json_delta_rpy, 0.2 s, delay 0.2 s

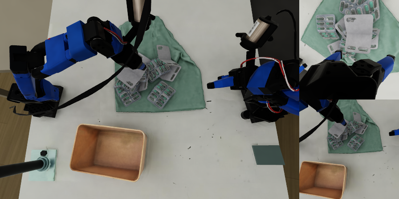R 51 -184 72, 23 52 -82, 35 -83 -43, 114. L 81 25 113, 9 -34 -94, 67 71 -19, 78. Camera -108 -38 498, 23 7 -97, 3 -100 -7

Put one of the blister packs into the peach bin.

{"left": {"position": {"x": 1.3, "y": -4.5, "z": -7.9}, "rotation": {"roll": -2.5, "pitch": -0.7, "yaw": 0.0}}}
